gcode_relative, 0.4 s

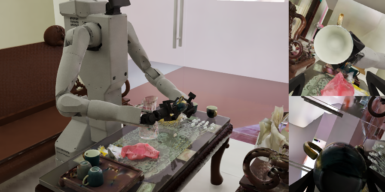R 587 -49 244, 32 94 9, 41 -6 -91, 70. L 566 41 205, 21 -92 32, -90 -6 42, 89. Camera 1363 -1508 912, -53 77 -34, 82 57 0

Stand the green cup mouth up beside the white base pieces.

T1 G91 G1 X2.7 Y10.8 Z-0.2 A2.2 B-0.2 C0.3 S29.1
T2 G91 G1 X0.7 Y-6.6 Z-1.8 A-1.5 B0.0 C-0.1 S90.0
